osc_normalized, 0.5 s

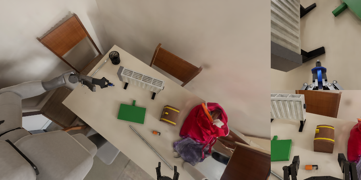R 256 -432 266, 88 38 -29, 41 -91 3, 72. L 450 158 85, 48 -76 -44, -80 -17 -57, 7. Camera 353 -161 871, 22 16 -96, 58 -81 0

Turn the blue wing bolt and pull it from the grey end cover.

[0.000, 0.000, 0.000, 0.000, 0.000, 0.000, -1.00, -0.021, -0.072, -0.153, -0.075, 0.544, 0.062, 1.00]
